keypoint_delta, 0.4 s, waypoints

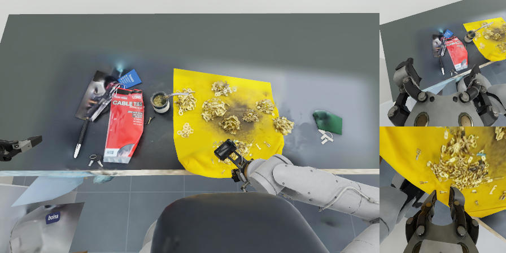R 172 835 110, -18 96 20, 75 0 66, 30. L -420 539 173, 31 56 77, 93 -2 -37, 121. Camera 847, 0 95 31, 100 0 0

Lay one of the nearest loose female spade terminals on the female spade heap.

R499502500525500519480500480
